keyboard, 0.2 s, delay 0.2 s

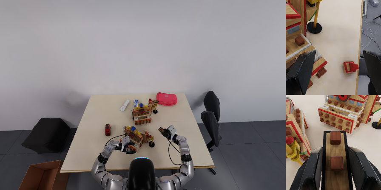R 165 831 411, -67 38 63, 70 5 71, 31. L -59 866 297, 87 48 8, 24 -29 -93, 63. Camera 1004, 0 72 70, 100 -1 0

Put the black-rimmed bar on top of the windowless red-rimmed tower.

R> a36 r24 s6 q5 l3 x31
